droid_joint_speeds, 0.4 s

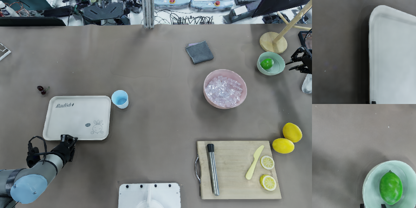R joints 75 -78 66 -39 134 -86, 632 -687 113, 25 17 -95, 79 54 30, 26. L joints -5 -85 -111 -121 -58 -175, 314 339 24, 57 0 -82, 82 -1 57, 5. Camera 198 -31 823, 34 -1 -94, -2 -100 0

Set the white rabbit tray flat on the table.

[0.00, 0.00, 0.00, 0.00, 0.00, 0.00, 0.70, 0.00, -0.01, 0.02, -0.02, 0.00, 0.00, 1.00]
